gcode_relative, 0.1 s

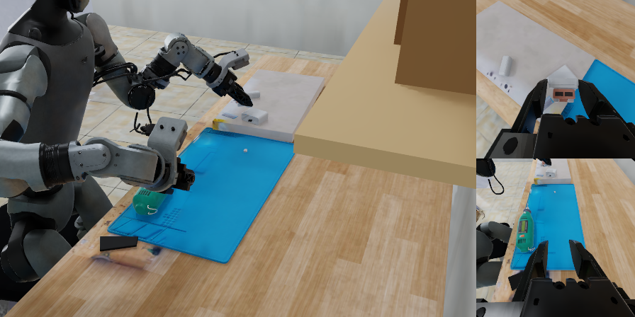R 266 -145 138, 18 79 -59, 97 -24 -2, 32. L 329 305 86, 70 25 -67, 37 -93 4, 48. Camera 460 -918 648, -10 85 -51, 99 12 0

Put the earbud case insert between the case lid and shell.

T1 G91 G1 X0.0 Y0.0 Z0.0 A0.0 B0.0 C0.0 S32.5
T2 G91 G1 X3.4 Y14.3 Z1.1 A0.1 B0.2 C5.8 S34.8
